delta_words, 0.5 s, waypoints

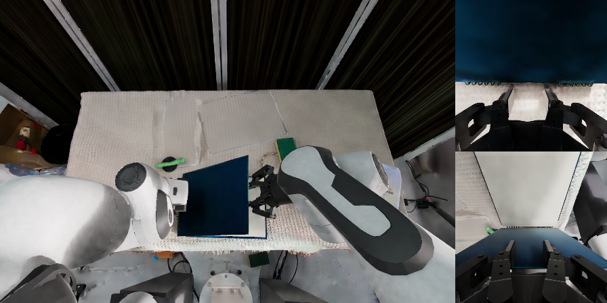R 57 676 143, -67 74 1, -3 -1 -100, 36. L -178 848 151, 8 100 0, -1 0 -100, 41. Camera 869, 0 93 37, 100 0 0

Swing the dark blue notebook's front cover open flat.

R left 70 up 59 away 3 tipright 4 close 1 L left 48 up 122 away 1 tipnear 1 cw 1 tipright 10
